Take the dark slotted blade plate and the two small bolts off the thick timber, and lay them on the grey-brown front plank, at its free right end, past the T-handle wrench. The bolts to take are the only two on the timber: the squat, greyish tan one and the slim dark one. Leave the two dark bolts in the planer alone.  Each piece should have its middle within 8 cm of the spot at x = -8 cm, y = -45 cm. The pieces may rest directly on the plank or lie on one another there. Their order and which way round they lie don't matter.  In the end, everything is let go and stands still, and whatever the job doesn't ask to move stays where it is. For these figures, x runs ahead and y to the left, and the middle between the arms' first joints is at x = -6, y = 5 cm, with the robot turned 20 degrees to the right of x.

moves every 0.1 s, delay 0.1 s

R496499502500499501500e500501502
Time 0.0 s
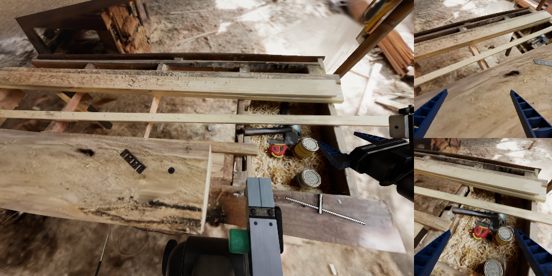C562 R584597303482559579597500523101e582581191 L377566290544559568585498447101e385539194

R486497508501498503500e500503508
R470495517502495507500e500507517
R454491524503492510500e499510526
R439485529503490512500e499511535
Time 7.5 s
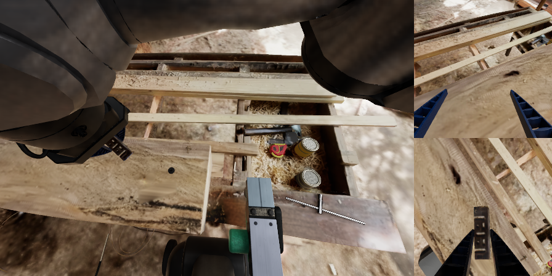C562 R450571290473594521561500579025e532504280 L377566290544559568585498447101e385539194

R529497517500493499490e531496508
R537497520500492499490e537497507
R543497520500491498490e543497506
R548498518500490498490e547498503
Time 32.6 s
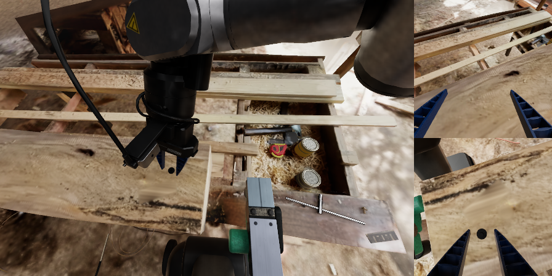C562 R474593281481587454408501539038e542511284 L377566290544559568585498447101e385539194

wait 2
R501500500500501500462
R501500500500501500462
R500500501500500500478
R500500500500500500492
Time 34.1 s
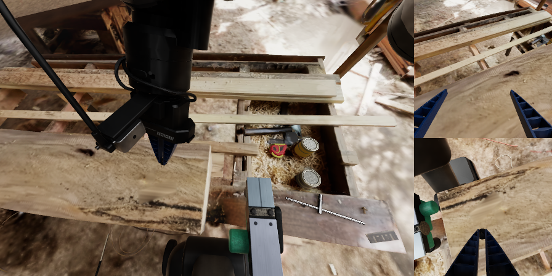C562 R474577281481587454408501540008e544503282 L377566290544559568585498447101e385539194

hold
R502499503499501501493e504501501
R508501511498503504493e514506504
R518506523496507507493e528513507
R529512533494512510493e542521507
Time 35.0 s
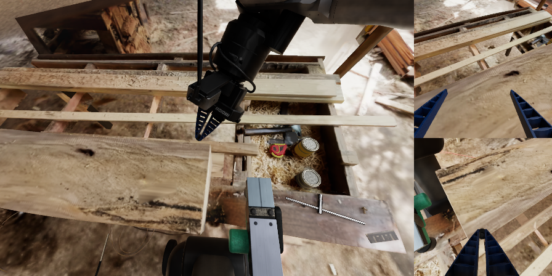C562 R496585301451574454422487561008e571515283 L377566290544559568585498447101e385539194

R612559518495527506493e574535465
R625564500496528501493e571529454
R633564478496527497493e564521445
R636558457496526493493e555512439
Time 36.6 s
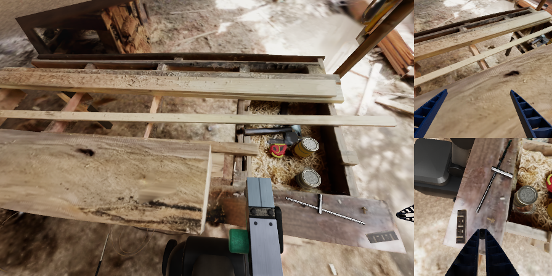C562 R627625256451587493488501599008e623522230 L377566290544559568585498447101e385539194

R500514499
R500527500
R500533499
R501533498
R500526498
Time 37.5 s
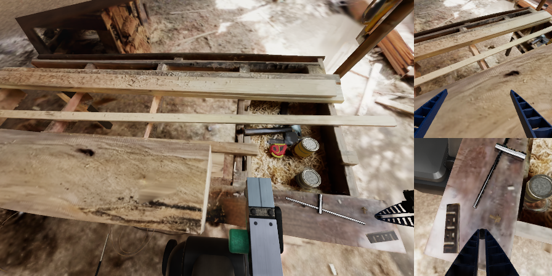C562 R627643256451587493488501599008e620537235 L377566290544559568585498447101e385539194

R500504500
R500502501501500500521
R500501501500500500521
R500500500500501500514
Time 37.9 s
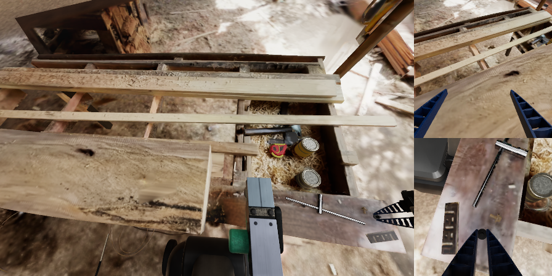C562 R627644256451587493488501599020e620539235 L377566290544559568585498447101e385539194

hold
hold
hold
hold
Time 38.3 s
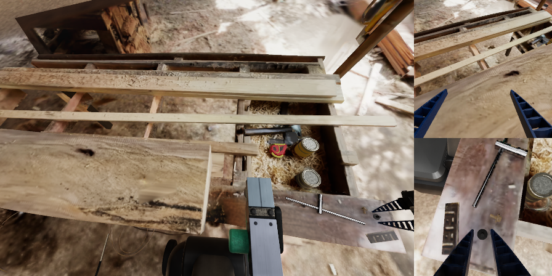C562 R627644256450587494489501599027e620538235 L377566290544559568585498447101e385539194

R500489501
R500478500
R501465501
R500457501
R501473502
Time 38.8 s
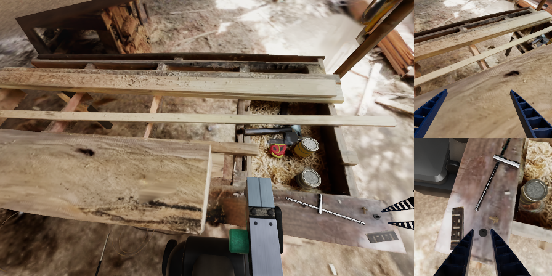C562 R627634256450587494489501599027e622529232 L377566290544559568585498447101e385539194

R500492501
R498500499
hold
hold
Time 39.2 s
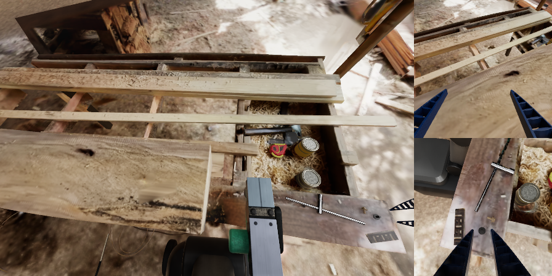C562 R627629257451587494489501599027e623524231 L377566290544559568585498447101e385539194

hold
hold
hold
hold
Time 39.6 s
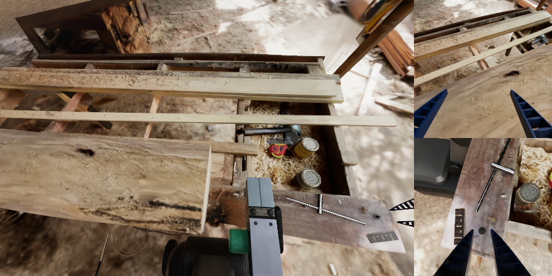C562 R627629256451587494489501599027e623524231 L377566290544559568585498447101e385539194

hold
hold
hold
hold
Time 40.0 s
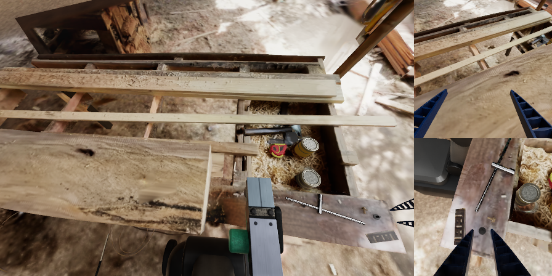C562 R627629256451587494489501599027e623524231 L377566290544559568585498447101e385539194

hold
hold
hold
hold
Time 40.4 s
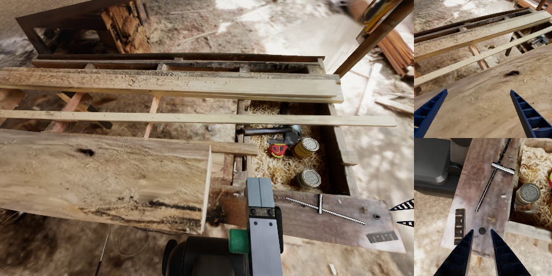C562 R627629256451587494489501599027e623524231 L377566290544559568585498447101e385539194

done
